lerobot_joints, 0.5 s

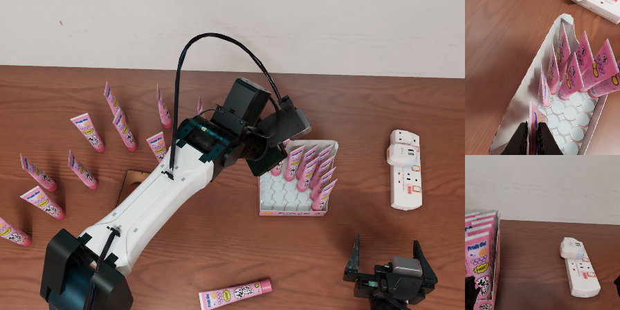R joints 4 1 1 -4 10 -7, 242 -267 196, 99 -12 -6, -11 -98 15, 96. L joints -34 116 106 -41 18 25, 430 -79 207, 33 -57 -75, -89 -46 -5, 6. Camera 75 -4 878, 44 2 -90, 4 -100 0
{"right_j1.pos": 4.2, "right_j2.pos": 1.0, "right_j3.pos": 1.5, "right_j4.pos": -4.0, "right_j5.pos": 10.4, "right_j6.pos": -7.3, "right_grip.pos": 100, "left_j1.pos": -33.6, "left_j2.pos": 116.5, "left_j3.pos": 106.3, "left_j4.pos": -40.8, "left_j5.pos": 18.0, "left_j6.pos": 25.0, "left_grip.pos": 6}

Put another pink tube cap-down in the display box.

{"right_j1.pos": 4.2, "right_j2.pos": 1.0, "right_j3.pos": 1.5, "right_j4.pos": -4.0, "right_j5.pos": 10.4, "right_j6.pos": -7.3, "right_grip.pos": 100, "left_j1.pos": -33.5, "left_j2.pos": 118.1, "left_j3.pos": 105.5, "left_j4.pos": -39.0, "left_j5.pos": 18.2, "left_j6.pos": 24.8, "left_grip.pos": 0}
